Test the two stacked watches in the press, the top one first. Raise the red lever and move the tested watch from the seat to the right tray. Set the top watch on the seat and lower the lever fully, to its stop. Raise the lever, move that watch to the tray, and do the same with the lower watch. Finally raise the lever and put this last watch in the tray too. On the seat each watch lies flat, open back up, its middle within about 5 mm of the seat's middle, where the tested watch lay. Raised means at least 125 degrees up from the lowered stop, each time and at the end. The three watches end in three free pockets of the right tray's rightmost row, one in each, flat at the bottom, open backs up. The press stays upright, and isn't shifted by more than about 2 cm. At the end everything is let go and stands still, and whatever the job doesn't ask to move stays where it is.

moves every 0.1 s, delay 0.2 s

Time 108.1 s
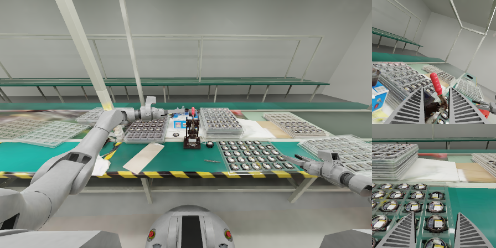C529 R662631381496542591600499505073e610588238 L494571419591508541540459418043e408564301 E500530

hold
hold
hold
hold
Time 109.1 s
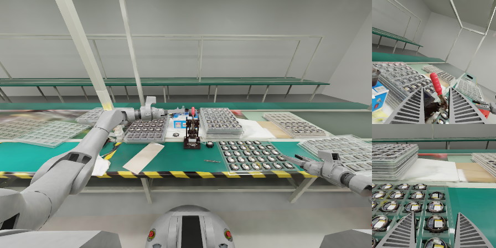C529 R662631381496542591600499505073e610588238 L494571419591508541540459418043e408564301 E500530

done
